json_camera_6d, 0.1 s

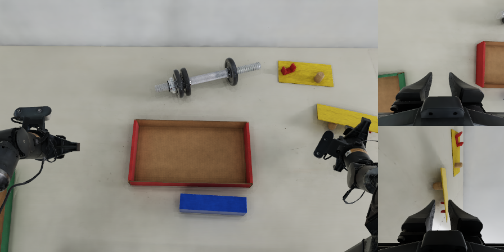R 455 23 919, 26 -42 87, 25 -84 -48, 30. L -343 54 816, 0 9 100, 100 1 0, 39. Camera 909, 1 -42 -91
{"right": {"position": [0.455, 0.023, 0.919], "rotation": [-0.934, -0.339, 0.112, 0.249, -0.843, -0.476], "gripper": 0.030}, "left": {"position": [-0.343, 0.054, 0.816], "rotation": [0.010, -0.996, 0.085, 1.000, 0.010, 0.003], "gripper": 0.039}}

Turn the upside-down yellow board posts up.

{"right": {"position": [0.476, 0.017, 0.919], "rotation": [-0.955, -0.227, 0.191, 0.097, -0.846, -0.524], "gripper": 0.031}, "left": {"position": [-0.342, 0.052, 0.816], "rotation": [0.010, -0.997, 0.075, 1.000, 0.010, 0.004], "gripper": 0.040}}
